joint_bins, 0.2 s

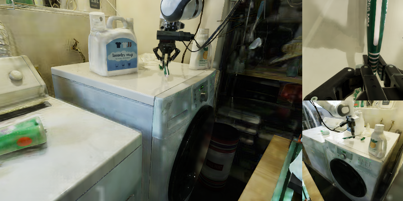R joints 8 14 -12 -108 -3 131 42, 645 -55 44, 11 -11 -99, 69 72 -1, 16. Camera 84 630 210, 63 -67 -38, -71 -70 5

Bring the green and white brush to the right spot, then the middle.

130 128 129 127 126 128 132 0
